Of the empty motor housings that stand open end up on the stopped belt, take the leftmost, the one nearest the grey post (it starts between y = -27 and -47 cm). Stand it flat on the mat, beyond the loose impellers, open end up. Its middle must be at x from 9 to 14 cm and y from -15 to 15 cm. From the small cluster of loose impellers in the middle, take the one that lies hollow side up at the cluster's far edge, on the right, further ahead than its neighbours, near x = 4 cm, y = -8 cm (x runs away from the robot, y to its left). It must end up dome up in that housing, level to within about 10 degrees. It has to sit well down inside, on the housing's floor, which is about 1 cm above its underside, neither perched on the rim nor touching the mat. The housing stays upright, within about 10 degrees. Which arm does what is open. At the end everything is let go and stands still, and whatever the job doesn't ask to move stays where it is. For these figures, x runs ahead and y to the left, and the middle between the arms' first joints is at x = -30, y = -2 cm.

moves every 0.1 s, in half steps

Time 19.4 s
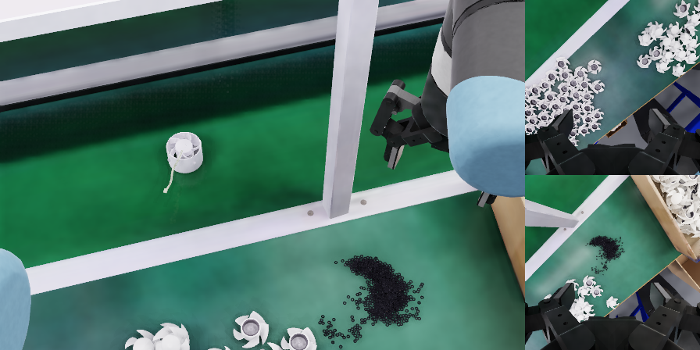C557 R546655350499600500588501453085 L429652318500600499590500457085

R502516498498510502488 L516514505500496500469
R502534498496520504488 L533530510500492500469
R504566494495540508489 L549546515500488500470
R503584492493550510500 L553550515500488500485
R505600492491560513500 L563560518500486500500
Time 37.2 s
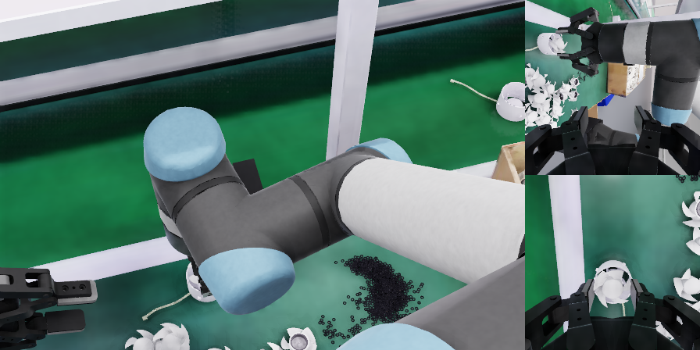C557 R485716356501600505525504403041 L460671324590536524535407509053

R500502498500500500515
R500502498500500500515
R500502498500500500515
R500502500498500500510
R500484500
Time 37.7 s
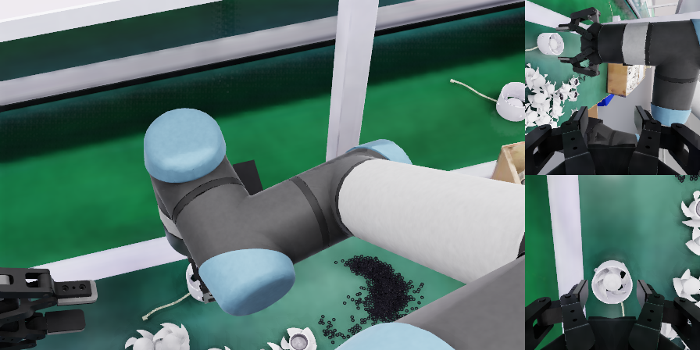C557 R485716355501600504525504403056 L460671324590536524535407509053

R500468500
R496438500502500500516
R490422501502500500516
R488422503502500500516
R488436503
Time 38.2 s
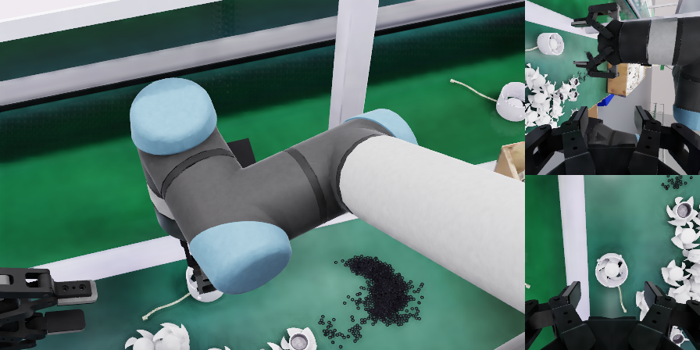C557 R484706355501600503525502403072 L460671324590536524535407509053

R492462502
R494476502
R498488502
R498488502
R500492502
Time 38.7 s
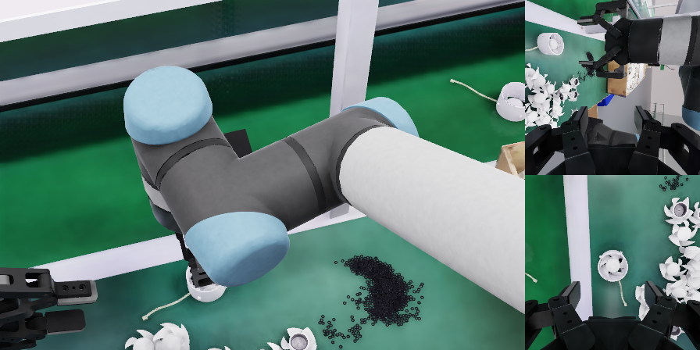C557 R483701355501600504525503403072 L460671324590536524535407509053

R500496502
hold
hold
hold
hold
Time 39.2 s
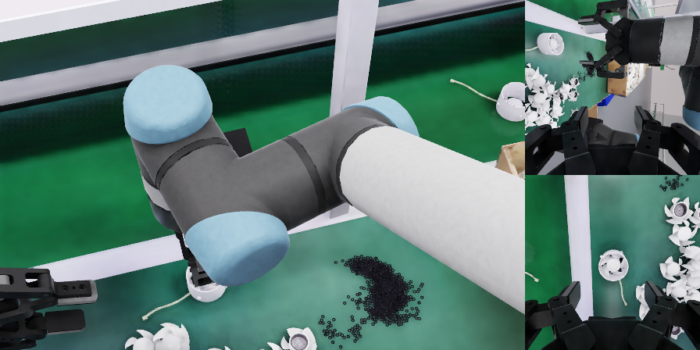C557 R483701355501600504525503403072 L460671324590536524535407509053

hold
hold
hold
hold
hold
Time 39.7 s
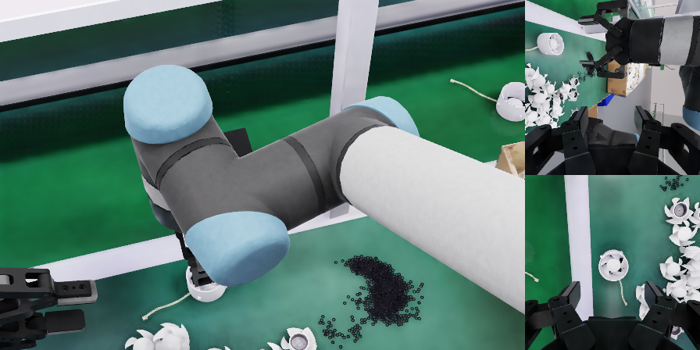C557 R483701355501600504525503403072 L460671324590536524535407509053

hold
hold
hold
hold
hold
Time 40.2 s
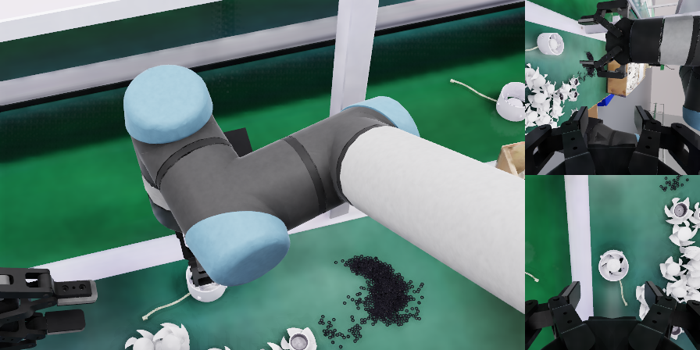C557 R483701355501600504525503403072 L460671324590536524535407509053

done
